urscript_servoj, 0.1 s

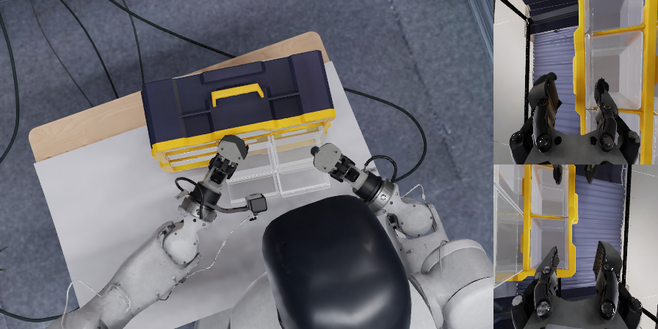R joints -118 -85 96 -109 -174 31 -39, 329 -141 299, 78 60 18, -25 3 97, 56. L joints 50 -50 -6 -92 156 37 -24, 408 11 307, 64 -75 19, 25 -3 -97, 55. Camera 126 90 1815, 15 -5 -99, -34 -94 0
servoj([-2.0604, -1.4798, 1.6775, -1.9051, -3.0382, 0.5450, -0.6852]) # right
rq_move(136) # right
servoj([0.8752, -0.8711, -0.0983, -1.6107, 2.7155, 0.6512, -0.4180]) # left
rq_move(137) # left

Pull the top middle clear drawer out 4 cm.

servoj([-2.0149, -1.4103, 1.6400, -1.8832, -3.0185, 0.5302, -0.6206]) # right
rq_move(138) # right
servoj([0.8967, -0.8537, -0.0955, -1.6440, 2.7512, 0.6560, -0.4484]) # left
rq_move(138) # left
